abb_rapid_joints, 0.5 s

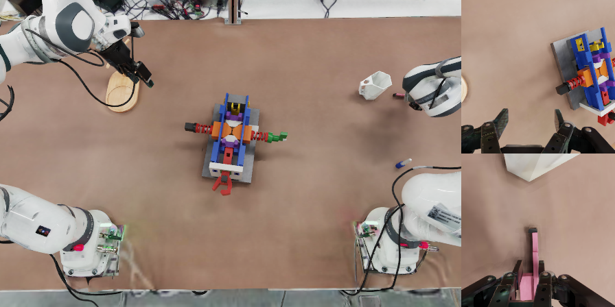R joints -36 27 17 -138 28 187 -131, 532 -739 26, 37 -7 -93, 91 -15 38, 24. L joints -23 -7 5 -130 -24 120 24, 444 308 271, -12 -33 -94, -46 -81 35, 67. Camera -86 22 1039, 34 0 -94, -1 -100 0
T_ROB_R: MoveAbsJ [-36.5,27.2,17.4,-137.7,28.3,186.8,-131.3], vmax, fine, tool0;
T_ROB_R: g_MoveTo 23.7;
T_ROB_L: MoveAbsJ [-23.1,-6.9,5.3,-129.6,-23.8,120.1,24.4], vmax, fine, tool0;
T_ROB_L: g_MoveTo 67.0;

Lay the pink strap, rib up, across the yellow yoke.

T_ROB_R: MoveAbsJ [-35.7,29.5,16.9,-135.7,27.7,187.1,-130.9], vmax, fine, tool0;
T_ROB_R: g_MoveTo 0.1;
T_ROB_L: g_MoveTo 66.9;
